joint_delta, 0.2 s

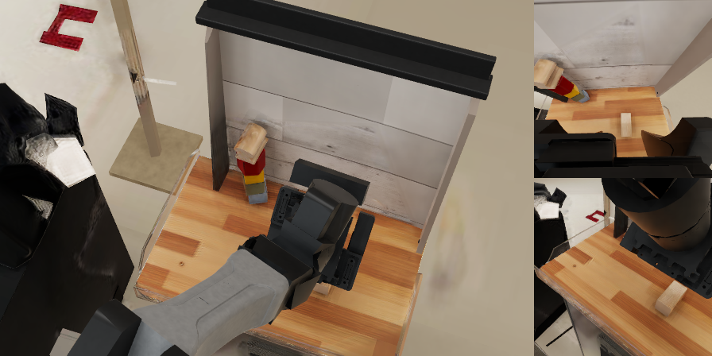R joints -18 67 29 -8 -11 -11, 275 -66 105, 70 -4 -71, -6 -100 -1, 74. Camera -167 -149 1018, 50 18 -85, 33 -95 0

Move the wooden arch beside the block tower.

R488519468538482481500
